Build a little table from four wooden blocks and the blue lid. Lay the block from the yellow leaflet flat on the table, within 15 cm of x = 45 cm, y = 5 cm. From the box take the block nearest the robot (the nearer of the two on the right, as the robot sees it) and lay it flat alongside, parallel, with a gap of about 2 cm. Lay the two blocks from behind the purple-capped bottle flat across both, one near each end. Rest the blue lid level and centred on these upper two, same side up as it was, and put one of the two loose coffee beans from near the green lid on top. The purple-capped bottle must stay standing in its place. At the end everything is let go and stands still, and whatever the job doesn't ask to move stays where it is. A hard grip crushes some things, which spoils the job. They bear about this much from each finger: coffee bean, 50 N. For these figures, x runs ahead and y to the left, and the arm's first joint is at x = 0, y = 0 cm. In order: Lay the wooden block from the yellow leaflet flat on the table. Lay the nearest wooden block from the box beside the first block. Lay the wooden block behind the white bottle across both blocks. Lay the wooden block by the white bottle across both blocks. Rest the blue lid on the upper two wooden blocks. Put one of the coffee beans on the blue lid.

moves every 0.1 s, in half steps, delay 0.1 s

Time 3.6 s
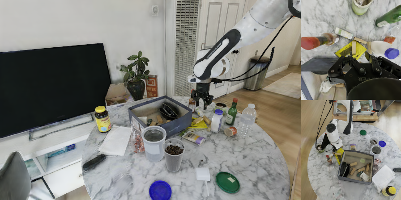C527 R574620452503600499556498417054e613488362

R489520511501492506500
R489520511501492506500
R491514511501494506500
R491508511501496506500
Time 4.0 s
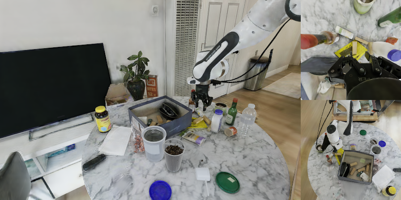C527 R573623452503600499559498419054e612490363

R493504511501498506500
R493500511501498506500
R493500509501498506500
R491500509501498506500
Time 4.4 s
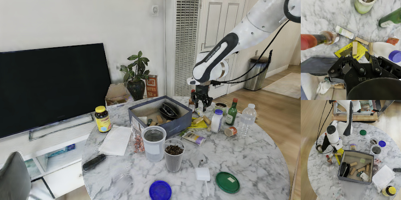C527 R573624452502600499559498419054e612491364

R493500507
R494502505
hold
hold
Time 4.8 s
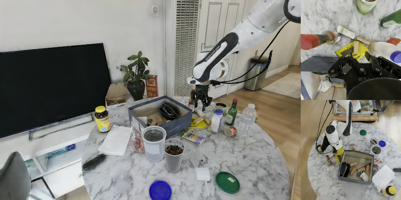C527 R572624453500600500560500420054e613491364

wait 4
R502516498
R500532496
R499558494
R499572494
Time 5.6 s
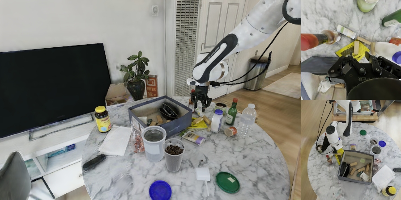C527 R572626453500600500560500420054e612492365

R500566496
R500558500
R498548504500498500500
R498538504
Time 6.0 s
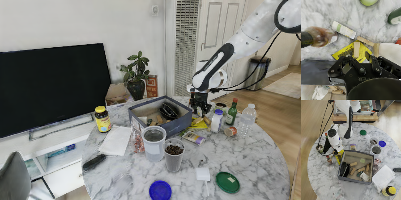C527 R572636452500600499560499420054e611497368

R498532504
R498526504
R498522504
R498520504
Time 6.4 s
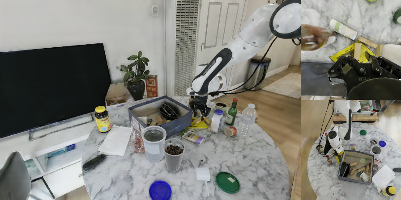C527 R572641452500600499560500420054e610501370

R498518502
R498520502
R498518502
R500514502
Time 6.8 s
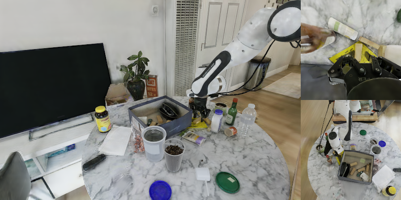C527 R572643452500600499560500420054e610502371

R500510500
R498504500
hold
hold
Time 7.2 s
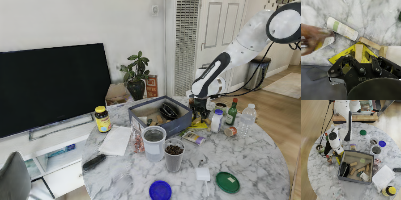C527 R572645452500600499560500420054e609504371

hold
hold
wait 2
R502500500500500500460
R502500500500500500460
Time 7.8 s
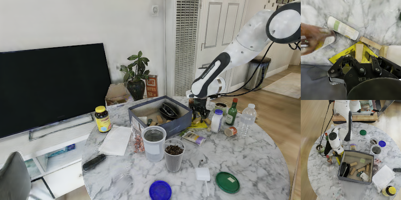C527 R572645452500600500561500420053e609504371

R502500500500500500460
R502500500500500500460
R502500500500500500468
R500500500500500500475
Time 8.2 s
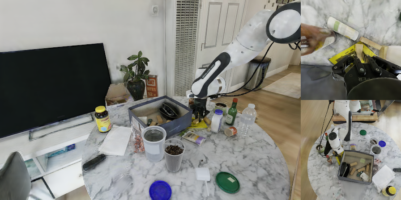C527 R572645452500600499561500420025e610504371

R500500498500500500475
R500500498500500500475
R502500498
R502500498
R502500498
R500500498
R502480498
R502462498
R502424498
R502390496
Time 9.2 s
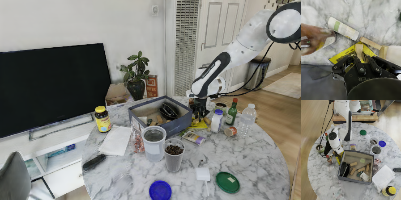C527 R572644453499600500560500420025e610502371

R507356489
R514336478
R522326467
R528324461495500494490
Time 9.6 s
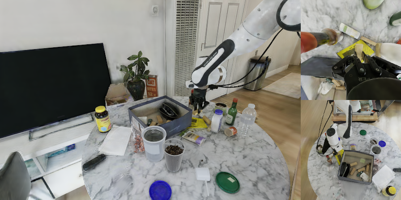C527 R570627456498600502561503421025e612494366

R535330452495506494490
R540334445495510494490
R558354425495516494490
R572372407497520494490
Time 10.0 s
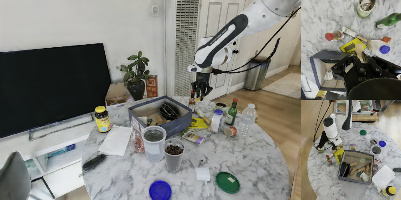C527 R571606454497600501561502421025e617482359

R581424394497520494490
R582470388497520494490
R580506386498520496490
R559512417500516496490
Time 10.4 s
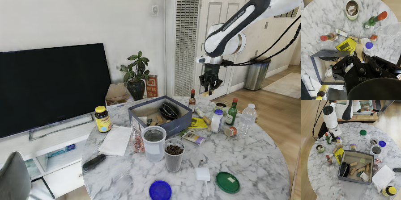C527 R580593442499600500555501416025e624471347

R547520420500516498490
R539520419502516498490
R538524411502518500490
R528514428504516500490
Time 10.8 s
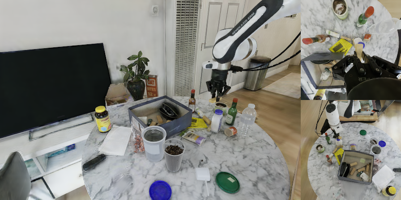C527 R586598431499600498550499413025e627467342

R517514422504516500490
R507514417504516500490
R501520405502518500490
R501512423502514500490
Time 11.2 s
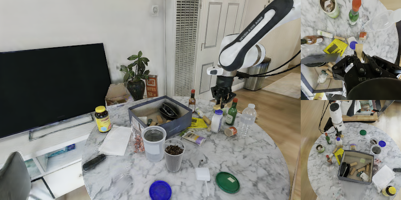C527 R588603421499600499545499411025e628465338

R497514424502516500490
R491518424504516500490
R486526415504518500490
R490516433504514500490
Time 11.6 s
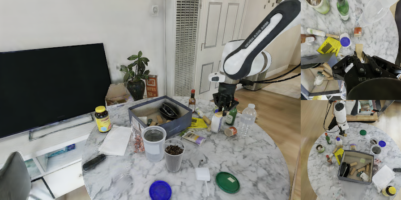C527 R587609411499600499540499408025e628464336

R491528439502514500490
R494538446502516500490
R492554445502518500490
R491544457502516500490
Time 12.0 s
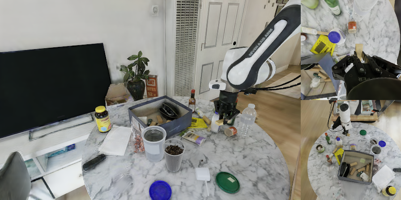C527 R585614402499600499536500407025e626464335

R492558465502514500490
R491564475502516500490
R492568479500516500490
R492568483500514498490
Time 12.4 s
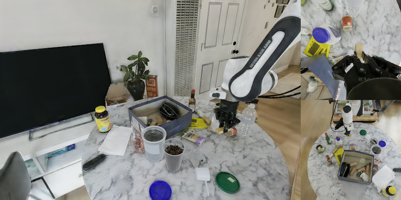C527 R585623397499600500532500405025e623467338

R493560489500514500490
R491550495500512500490
R492540499500512500490
R490528503500510500490
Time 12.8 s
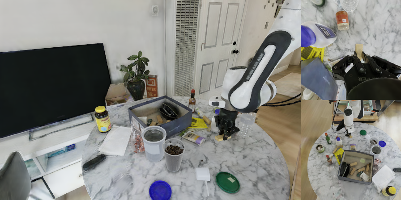C527 R585632394499600500529500404025e619471344

R491522505500510500490
R491518507502510500490
R491520505502510500490
R491520505500510500490
